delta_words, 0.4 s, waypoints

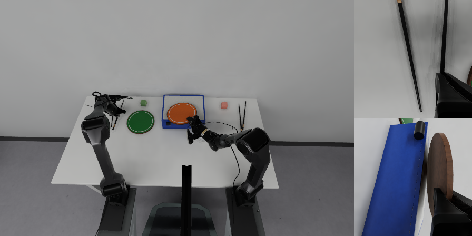R 62 855 559, -55 26 79, -15 -96 21, 7. L -383 953 660, 3 97 25, 99 0 -12, 5. Camera 988, -1 83 55, 100 1 0

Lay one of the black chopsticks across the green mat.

R right 76 up 38 near 1 tipaway 1 cw 7 close 7 L right 46 up 19 near 25 cw 34 close 5
